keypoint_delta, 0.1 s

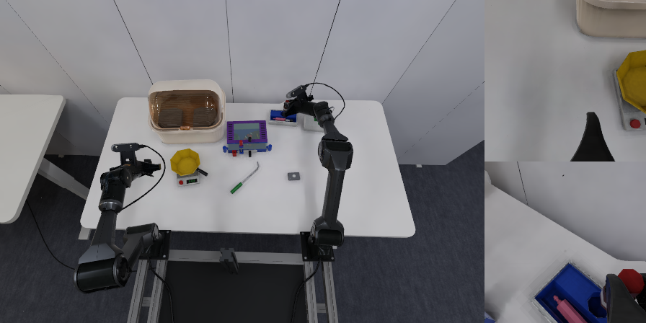R 201 965 798, -47 58 66, 81 -2 59, 17. L -378 847 423, -6 79 61, 100 1 9, 45. Camera 1079, -1 89 45, 100 2 0

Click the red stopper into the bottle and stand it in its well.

R502516506508499504479501485 L500503499507503496498504496
